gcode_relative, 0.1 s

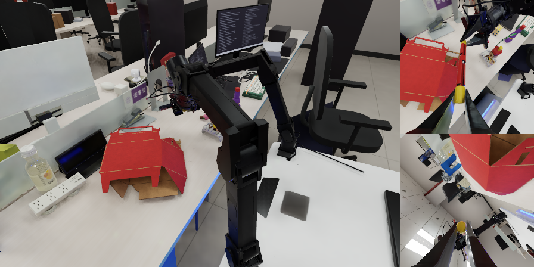R 442 -91 220, 6 97 -22, -61 -13 -78, 17. L 344 17 275, 38 -51 -78, -69 -71 13, 16. Camera -26 613 688, 37 -72 -59, -89 -46 0

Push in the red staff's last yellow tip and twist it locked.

T1 G91 G1 X0.0 Y0.0 Z0.0 A0.0 B0.0 C0.0 S0.0
T2 G91 G1 X-0.3 Y0.3 Z0.1 A5.8 B-6.0 C-3.5 S0.0
